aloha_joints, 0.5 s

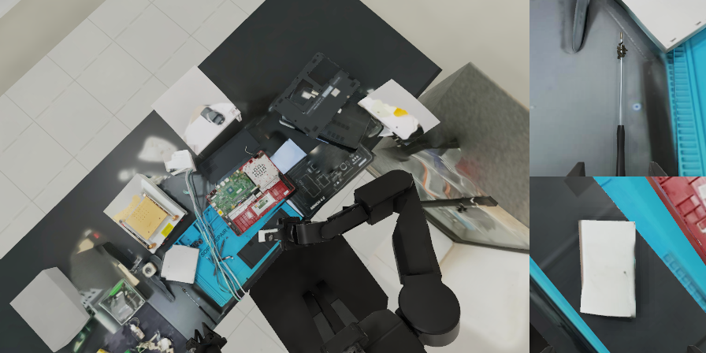R joints -46 33 83 -118 -50 -21 66, 316 -29 106, 20 37 -91, 88 -48 0, 59. L joints -49 -57 0 136 52 46 -22, 215 378 122, 70 12 -71, 18 -98 0, 30. Camera 404 -21 1194, 10 -7 -99, -58 -81 0
[-0.857, -0.997, 0.000, 2.369, 0.910, 0.805, -0.377, 0.30, -0.806, 0.582, 1.446, -2.063, -0.869, -0.365, 1.156, 0.59]

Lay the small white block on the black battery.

[-0.857, -0.997, 0.000, 2.369, 0.910, 0.805, -0.377, 0.30, -0.817, 0.694, 1.387, -2.137, -0.919, -0.310, 1.153, 0.60]
